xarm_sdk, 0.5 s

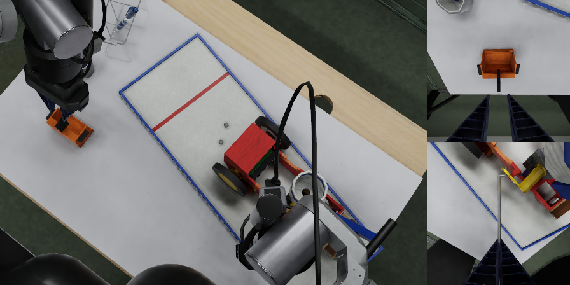R 253 -47 109, 0 6 -100, 63 -78 -4, 4. L 239 422 122, -26 -1 -97, 4 -100 0, 29. Camera 146 -2 1197, 19 14 -97, 59 -81 0
right.set_servo_cartesian([252.8, -46.6, 109.5, -177.6, -2.2, 38.7])
right.set_gripper_position(30)
left.set_servo_cartesian([239.2, 421.7, 121.9, -179.8, 15.0, 2.3])
left.set_gripper_position(236)

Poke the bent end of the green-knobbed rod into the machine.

right.set_servo_cartesian([277.7, -56.0, 128.4, -175.6, 8.5, 51.5])
right.set_gripper_position(0)
left.set_servo_cartesian([239.1, 421.5, 121.9, -179.9, 15.1, 2.2])
left.set_gripper_position(244)
